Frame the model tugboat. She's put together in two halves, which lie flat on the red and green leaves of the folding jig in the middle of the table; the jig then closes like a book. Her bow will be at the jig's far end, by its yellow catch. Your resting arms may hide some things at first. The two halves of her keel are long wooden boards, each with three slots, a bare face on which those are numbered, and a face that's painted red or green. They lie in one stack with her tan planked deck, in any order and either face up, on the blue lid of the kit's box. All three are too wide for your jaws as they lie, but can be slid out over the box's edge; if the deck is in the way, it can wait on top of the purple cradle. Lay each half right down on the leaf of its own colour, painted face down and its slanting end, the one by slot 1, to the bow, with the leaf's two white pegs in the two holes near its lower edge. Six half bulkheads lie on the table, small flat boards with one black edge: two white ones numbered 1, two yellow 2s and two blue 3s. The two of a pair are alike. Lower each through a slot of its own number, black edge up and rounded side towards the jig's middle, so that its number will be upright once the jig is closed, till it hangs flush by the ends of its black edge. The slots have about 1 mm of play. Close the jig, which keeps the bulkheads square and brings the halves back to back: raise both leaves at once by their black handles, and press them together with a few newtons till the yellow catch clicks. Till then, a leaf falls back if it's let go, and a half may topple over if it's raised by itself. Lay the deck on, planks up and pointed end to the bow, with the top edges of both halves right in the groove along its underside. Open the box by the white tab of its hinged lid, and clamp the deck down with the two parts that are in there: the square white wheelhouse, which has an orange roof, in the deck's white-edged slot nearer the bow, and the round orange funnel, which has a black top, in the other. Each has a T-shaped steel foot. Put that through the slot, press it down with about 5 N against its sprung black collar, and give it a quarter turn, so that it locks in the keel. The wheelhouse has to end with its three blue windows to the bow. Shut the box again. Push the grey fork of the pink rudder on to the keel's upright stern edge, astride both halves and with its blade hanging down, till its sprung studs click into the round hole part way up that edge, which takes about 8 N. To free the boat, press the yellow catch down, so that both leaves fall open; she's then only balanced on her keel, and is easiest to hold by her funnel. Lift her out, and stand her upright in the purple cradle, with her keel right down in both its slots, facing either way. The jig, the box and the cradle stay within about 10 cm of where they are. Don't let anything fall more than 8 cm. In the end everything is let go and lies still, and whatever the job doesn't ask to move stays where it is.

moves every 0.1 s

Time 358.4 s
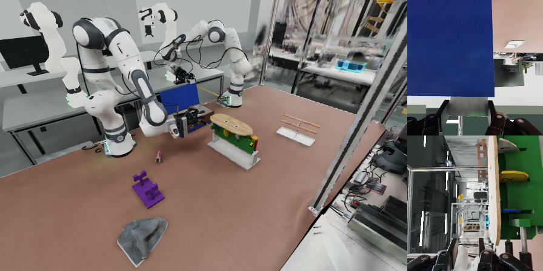C535 R500630493588499548502600500029e389523477 L479621609565518426575501566052e522538641

L495505496
L497505496
L497505496
L498505496
L498505496
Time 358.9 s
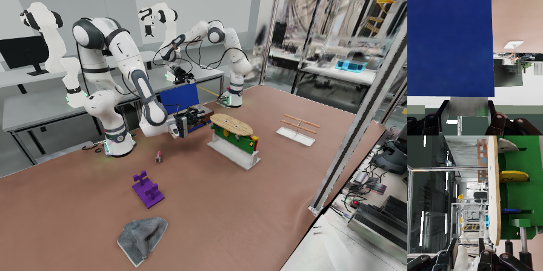C535 R500630493588499548502600500029e389523477 L478621609566519427574501567052e521539641

L498505496502502501521
L498505496502502501521
L498505496502502501521
L498505496502502500515
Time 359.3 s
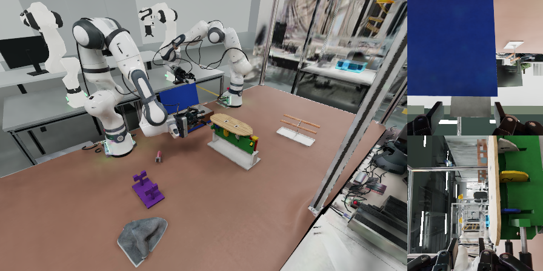C535 R500630493588499548502600500029e389523477 L478621608566519427574501567071e521539640

L499506498502502500500
L500504501
L500503502
L501501502
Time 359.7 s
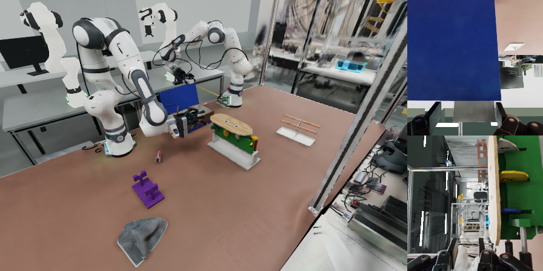C535 R500630493588499548502600500029e389523477 L477622607565521427574500567072e521539640

L502500501
L502499501
L502499501
L502498500
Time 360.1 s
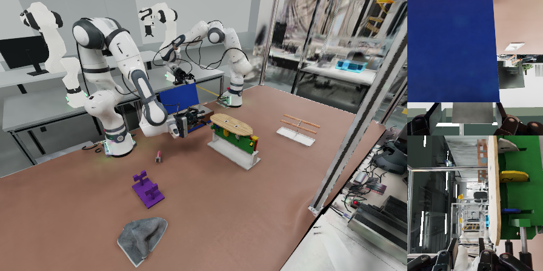C535 R500630493588499548502600500029e389523477 L477622608565520427575499566072e521539640

L496496506
L490494512
L483490520
L476486526500499501500
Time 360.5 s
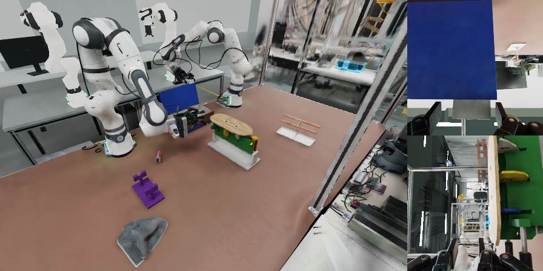C535 R500630493588499548502600500029e389523477 L475622610563521425576500564072e521539642

L478478521502498502500
L482473513504497502500
L491461498507496504500
L499449486510496506500
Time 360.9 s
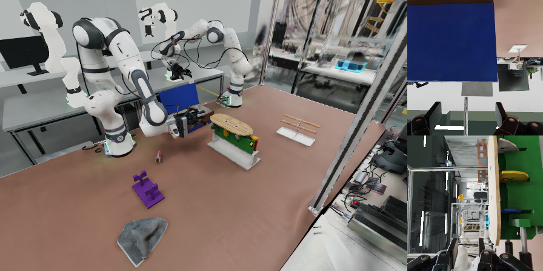C535 R500630493588499548502600500029e389523477 L469615614561525425577500563072e522538644

L507431475513496510500
L511419468517496513500
L515418462521496518500
L519423460524496520500
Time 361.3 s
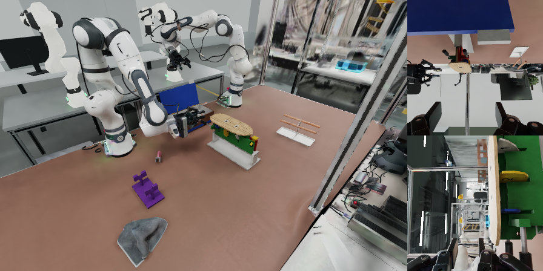C535 R500630493588499548502600500029e389523477 L470593603558541430577500564072e537529645

L520440459526496522500
L519456458526497522500
L517482456527497523500
L515502454528497523500
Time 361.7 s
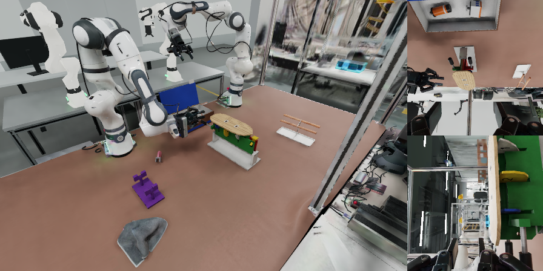C535 R500630493588499548502600500029e389523477 L474577588546568443577501564072e556522650

L514529454528497523500
L514547454528496523500
L513565460526496521500
L512576465524496520500
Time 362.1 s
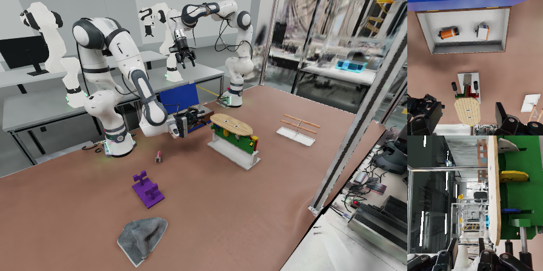C535 R500630493588499548502600500029e389523477 L477590572530588463577500564072e562521650

L511583471522497518500
L509585475521497518500
L507586478519497516500
L504586478518496515500
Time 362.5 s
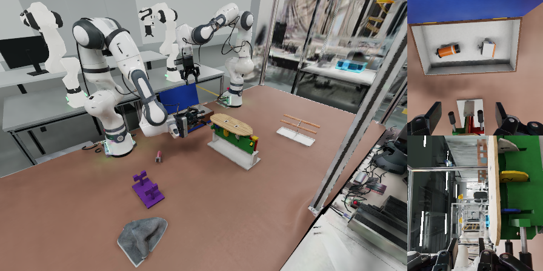C535 R500630493588499548502600500029e389523477 L482615562516597480578500563072e563521645

L501582480517496514500
L498577481516495513500
L496564484513495511500
L496553485511495509500
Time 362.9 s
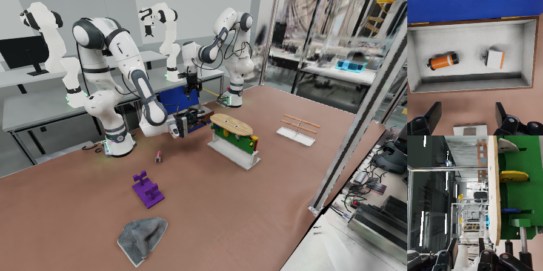C535 R500630493588499548502600500029e389523477 L484638556507599492578500563072e559523637

L494538490509495508500
L494526492508495507500
L494514495506495506500
L494505497504495505500
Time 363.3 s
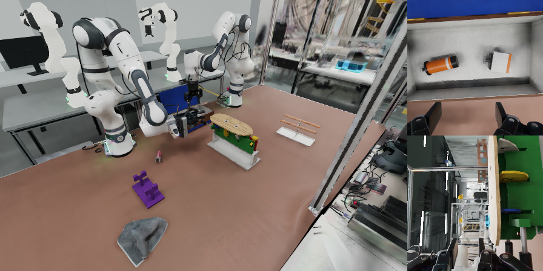C535 R500630493588499548502600500029e389523477 L484646554504600497578499563072e555524631

L494500499504495504500
L494499500504495504500
L494499500504495504500
L494499500504495503500
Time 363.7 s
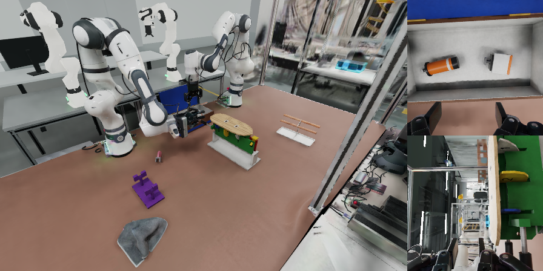C535 R500630493588499548502600500029e389523477 L483647554502600498577500564072e555525631

L496499498503496503500
L497499497502497502500
L497499497
L498500498
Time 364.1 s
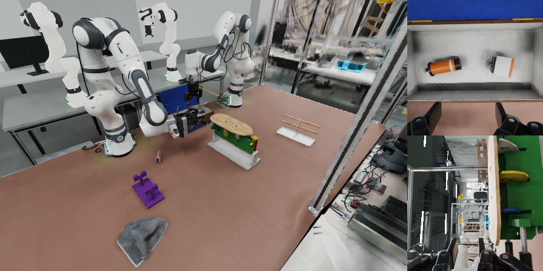C535 R500630493588499548502600500029e389523477 L483646554500600500575500566072e555525631

L498501500
L499502501
hold
hold
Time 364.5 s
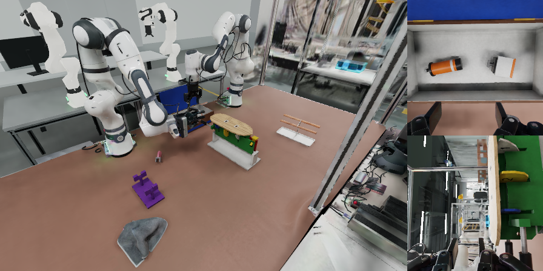C535 R500630493588499547502600500029e389523477 L482647553500600500575500566072e555525630

hold
L500499502
L500499502
L500499502
L500499502
hold
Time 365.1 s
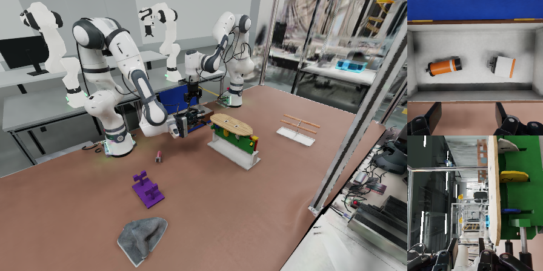C535 R500630493588499547502600500029e389523477 L482647553500600500575500566072e555525630

hold
hold
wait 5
R502492501501498499529 L507497497499497501513
R503485502502496498529 L513495494498494502513
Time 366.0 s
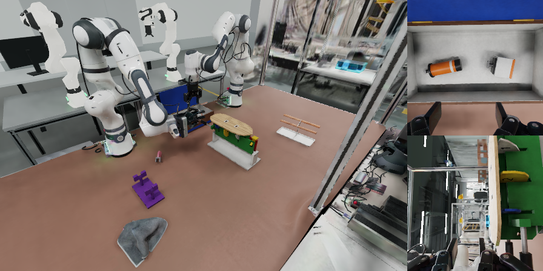C535 R501629493588498548502600500037e389523477 L482647554500600500575500566078e555525630

R507469504504491495528 L526490488497487505513
R510456506506487494515 L538486483495480508500
R509443510506478494500 L555482477493473512500
R506435513506472494500 L567479475491468515500
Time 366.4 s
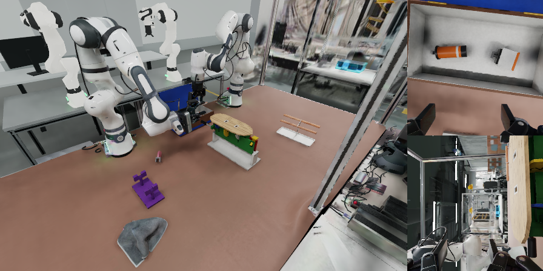C535 R502617496581489558509599507059e386522477 L490643547494600497562506579085e560523633

R499440518502467498500 L575476474491464517500
R492450521499465502500 L579474475491462517500
R485469529492462508500 L578474476492462518500
R481483534487461512500 L576474476493462519500
